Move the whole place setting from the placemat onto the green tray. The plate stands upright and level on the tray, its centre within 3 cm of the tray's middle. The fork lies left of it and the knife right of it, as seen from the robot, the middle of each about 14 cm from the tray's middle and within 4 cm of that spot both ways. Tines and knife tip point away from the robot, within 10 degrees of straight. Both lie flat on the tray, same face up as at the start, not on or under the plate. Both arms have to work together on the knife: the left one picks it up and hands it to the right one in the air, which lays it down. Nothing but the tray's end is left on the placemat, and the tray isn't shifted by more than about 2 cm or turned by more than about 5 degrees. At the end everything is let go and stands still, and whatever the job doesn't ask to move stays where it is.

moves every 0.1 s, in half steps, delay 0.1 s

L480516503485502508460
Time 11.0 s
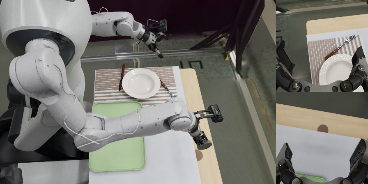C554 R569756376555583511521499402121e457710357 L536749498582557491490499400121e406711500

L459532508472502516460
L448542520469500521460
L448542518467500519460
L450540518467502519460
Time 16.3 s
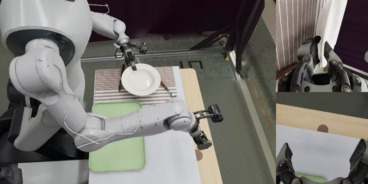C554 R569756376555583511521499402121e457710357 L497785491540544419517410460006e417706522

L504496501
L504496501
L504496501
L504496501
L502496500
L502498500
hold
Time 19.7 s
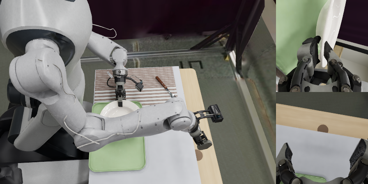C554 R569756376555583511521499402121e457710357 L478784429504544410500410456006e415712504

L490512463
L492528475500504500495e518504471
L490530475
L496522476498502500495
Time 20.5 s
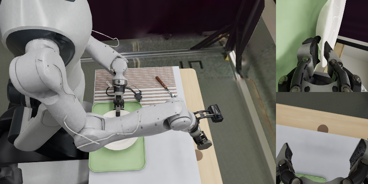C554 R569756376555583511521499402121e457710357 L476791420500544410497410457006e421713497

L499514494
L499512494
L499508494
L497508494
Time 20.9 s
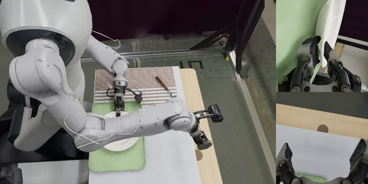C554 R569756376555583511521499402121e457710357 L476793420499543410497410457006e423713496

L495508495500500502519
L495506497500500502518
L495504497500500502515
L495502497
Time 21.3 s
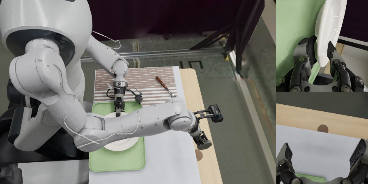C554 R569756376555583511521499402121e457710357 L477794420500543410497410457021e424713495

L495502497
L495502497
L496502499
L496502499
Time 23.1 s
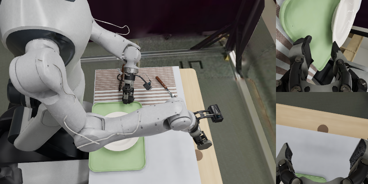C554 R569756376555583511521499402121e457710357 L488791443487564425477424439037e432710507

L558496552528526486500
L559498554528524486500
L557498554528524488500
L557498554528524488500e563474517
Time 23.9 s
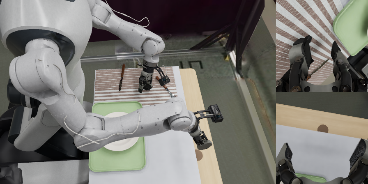C554 R569756376555583511521499402121e457710357 L508790462480589459444456430037e453703510

L558494546528524486500
L556494548528524488500
L554496548526526488500e549468492
L535496529515516492500e532476499
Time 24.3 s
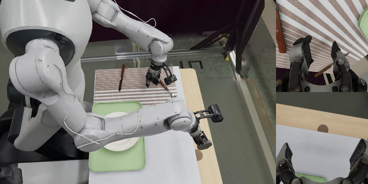C554 R569756376555583511521499402121e457710357 L520790473484597483427477435037e463698508

L531496532515514494500
L532498538519514493500
L537496531519514491500
L522496513509510495500
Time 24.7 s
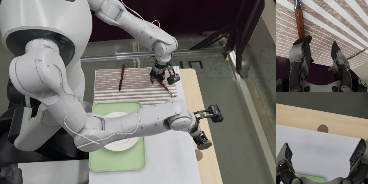C554 R569756376555583511521499402121e457710357 L527790479489599497420489440037e468694506

L516498514508508497500
L517498518508508497500
L519498515508508497500
L516498514508506497500
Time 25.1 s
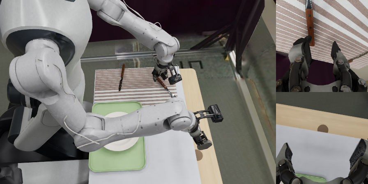C554 R569756376555583511521499402121e457710357 L529789482491600502418493444037e470693505

L514498510506506497500
L512498510506506497500
L512498512506506497500
L512498510506506497500
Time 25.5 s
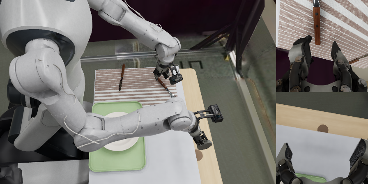C554 R569756376555583511521499402121e457710357 L532789484493600507415498447037e471692504

L507498507
L504498501
Le507492503
hold
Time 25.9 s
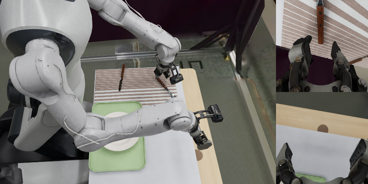C554 R569756376555583511521499402121e457710357 L533789484494599508414499449037e472691503

L503498506
L501498508
L499500504
hold
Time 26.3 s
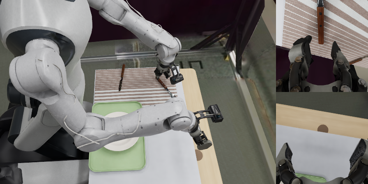C554 R569756376555583511521499402121e457710357 L533789485494599509414499449037e472691504

hold
hold
hold
hold
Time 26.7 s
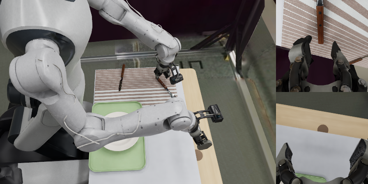C554 R569756376555583511521499402121e457710357 L533789485494599509414499449037e472691503

L496520513
L490542526
L485550522
L489546506
L495528495
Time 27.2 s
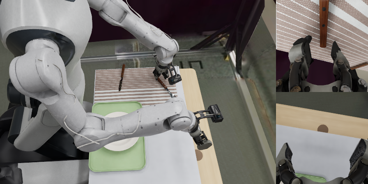C554 R569756376555583511521499402121e457710357 L532797489495600508414500448037e473691501

L498514498
L500504498500500502463
L500502498500500502463
L501500496500500500475
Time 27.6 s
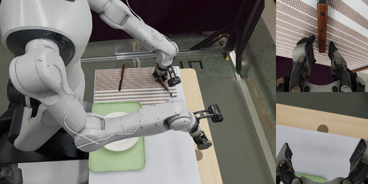C554 R569756376555583511521499402121e457710357 L532800489494599508415499448019e474690496

L497500496500502500488
L497500496500502500488
L498502502500500500488
L498482502
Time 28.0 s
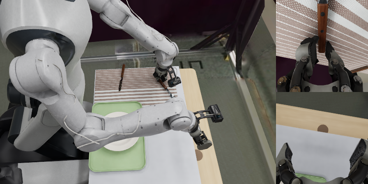C554 R569756376555583511521499402121e457710357 L532799488494599508414499449013e474690497

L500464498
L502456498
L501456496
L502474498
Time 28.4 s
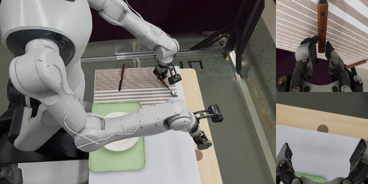C554 R569756376555583511521499402121e457710357 L532792488494599509414499448000e472691504

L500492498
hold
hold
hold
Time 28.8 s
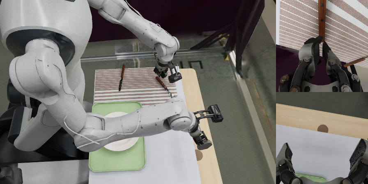C554 R569756376555583511521499402121e457710357 L532791488494599508414499449000e471691506

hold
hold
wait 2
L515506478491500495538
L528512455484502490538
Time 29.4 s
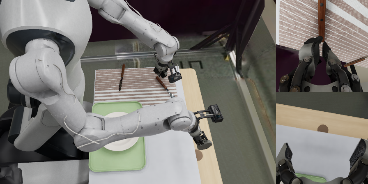C554 R569756376555583511521499402121e457710357 L532791487495600507414499448004e471691506

L534516444482504489529
L532516443480504487510
L519530465489502494500
L506544485
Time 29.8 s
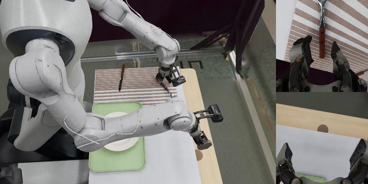C554 R569756376555583511521499402121e457710357 L538795478503600494414500449037e473691501

L501528494
L500510498
L502506502
L500504498500502500463
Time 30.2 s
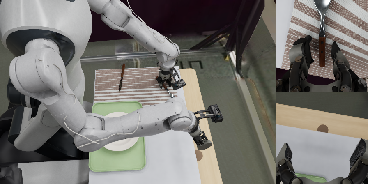C554 R569756376555583511521499402121e457710357 L538800477503600494414499449037e476688490

L501500496500500500463
L500500498500500500475
L500500498500502500488e499502504
L500500498500502500488
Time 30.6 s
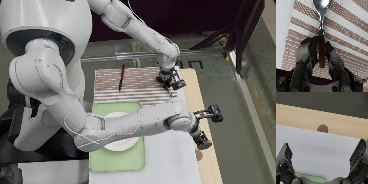C554 R569756376555583511521499402121e457710357 L539800476503600494414499450012e476688489

L500500500500500500488
L500482500
L500464500
L502456500
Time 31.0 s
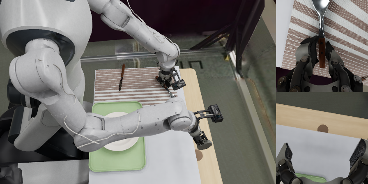C554 R569756376555583511521499402121e457710357 L538798477502600495414499450012e475689493

L501456496
L501472496
L502490498
hold
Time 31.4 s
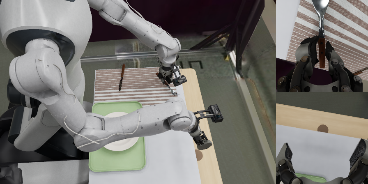C554 R569756376555583511521499402121e457710357 L539791477503600494414499450012e472691503

hold
hold
L476498486500488500490
L449498471500476500490
L440502465498478500490
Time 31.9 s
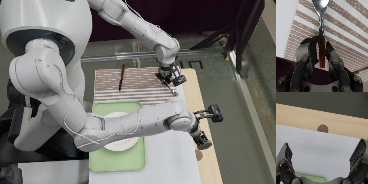C554 R569756376555583511521499402121e457710357 L534791474504600495419500442012e468694506

L440502465498478500490
L438500463498476500490
L440500465498478500490
L440500465498478500490
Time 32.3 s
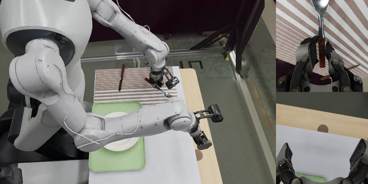C554 R569756376555583511521499402121e457710357 L524791468505600495428500430012e460699510

L438500465498474500490
L440500467498478500490
L441500469500478502490
L438500467500474500490
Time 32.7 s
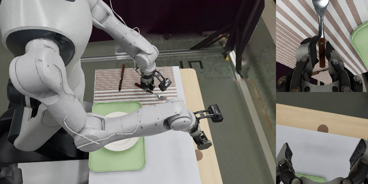C554 R569756376555583511521499402121e457710357 L511791462505600496444500417012e451704511

L442500466498478500490
L440500463498478500490
L438498463500474500490
L439500461498478502490e475508498
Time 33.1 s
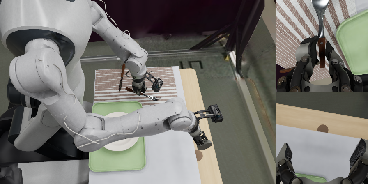C554 R569756376555583511521499402121e457710357 L501791456507600497459500409012e444706511

L439500461498480500490e477508497
L440498465500476498490
L440500467500478500490
L439500461498478502490
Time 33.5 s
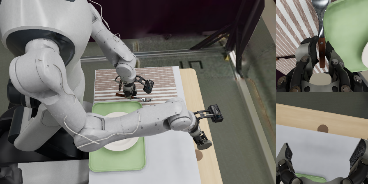C554 R569756376555583511521499402121e457710357 L489790450507600499476500403012e438709510

L437498459498476500490
L439498461498478500490
L442502462498478500490
L448504465498478500490e435512457
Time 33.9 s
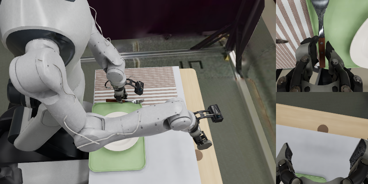C554 R569756376555583511521499402121e457710357 L478790443507600500494500400012e430711506

L450504467498480500490e428512452
L464504475498486502490
L484514488
L497522496e469502466
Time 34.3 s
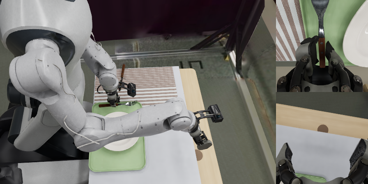C554 R569756376555583511521499402121e457710357 L470792439507600500505500400012e420712499

L495524497e462502461
L491520493
L495516497
Re500500500 L499510496e504500499
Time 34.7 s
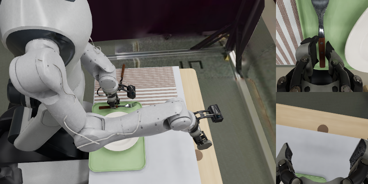C554 R569756376555583511521499402121e457710357 L469796438507600500505500400012e416713495

L499508496
Re500500500 L502506498e511500506
L500510500
L502506500
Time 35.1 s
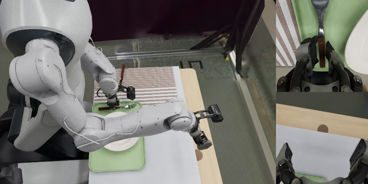C554 R569756376555583511521499402121e457710357 L469797438507600500506499400012e416713495

L500506500
L502508498
L502506498498500500514
L501502496498500500512
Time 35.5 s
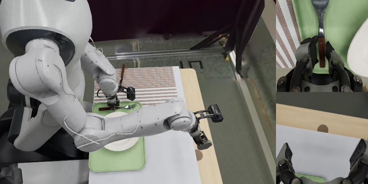C554 R569756376555583511521499402121e457710357 L469799438507600500505500400013e417713495

L499500496500500500509
L499500496
hold
hold
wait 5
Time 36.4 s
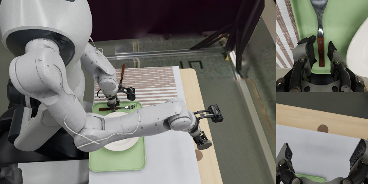C554 R569756376555583511521499402121e458710357 L469799438507600500506500400022e417713496

R490504514509510507460 L501470508500514500515
R482506525518518513460 L502440514498526498515
R484504527516514512460 L508450515499522496511e492496528
R484504527518516511460 L509478531497524494500e478494530
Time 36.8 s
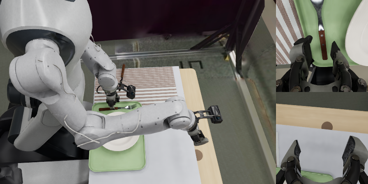C554 R567758379551585513512508401079e458711360 L470791440508600499493500400037e417712501

R479506532522522515460 L503492544491530495500
R475508538525524516471 L508498566493532493500
R474510540527522518487 L510498567493534493500
R472510541527524518500 L510498565493534493500
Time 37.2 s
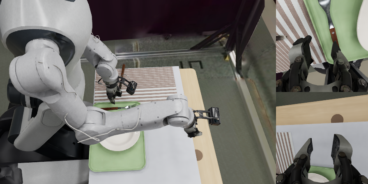C554 R563759385545588518497522402038e457711364 L471790447510599491472494404037e415710510

R471510537525524518500 L510498567495534491500
R472510541525524518500e494502511 L508498568493534491500
R473510538527524518500e493502507 L508500568493534493500
R473512534525522518500 L511500569495534493500
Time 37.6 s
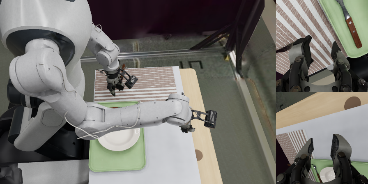C554 R557760393537589527476538411037e456712369 L472790459512598482448491415037e414704524

R471512535525524518500 L512498567495534493500
R472510539525524518500 L512496567493534491500
R470510539525524518500 L512496567493536491500
R472510539527524518500e485504510 L511498569495536493500
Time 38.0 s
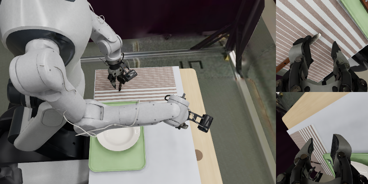C554 R551762400531587538454549426037e454713373 L474790472511595472425490435037e416696537

R472510539527524518500e483506509 L513498569495534493500
R473514533523522519500 L513498569495534493500
R471512535525524518500 L513500571495534493500
R481506523516514512500 L513500571495534493500
